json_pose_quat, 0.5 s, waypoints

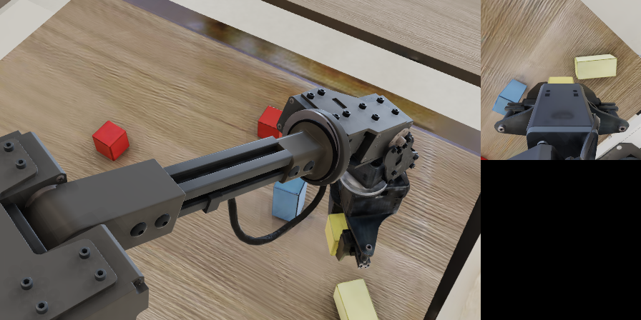R 298 -112 88, -1 1 -100, -80 -61 0, 29. Camera 14 -165 585, 50 30 -81, 51 -86 0
{"arm": {"position": [0.298, -0.112, 0.088], "rotation": [0.000, -0.896, 0.444, 0.005], "gripper": 0.029}}

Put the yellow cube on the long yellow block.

{"arm": {"position": [0.262, -0.150, 0.068], "rotation": [0.001, -0.908, 0.419, 0.007], "gripper": 0.016}}
